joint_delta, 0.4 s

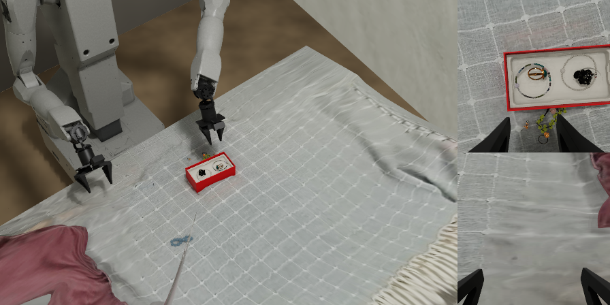R joints 5 -11 -1 104 0 -48 1, 596 -301 121, 77 -9 -63, 2 -99 17, 89. L joints 64 42 -86 -84 108 37 -40, 706 162 157, 45 -9 -89, -20 -98 0, 41. Torso joints -476. Base. Camera 1935 -731 1817, -52 41 -75, 62 79 0

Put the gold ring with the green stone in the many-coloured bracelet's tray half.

done
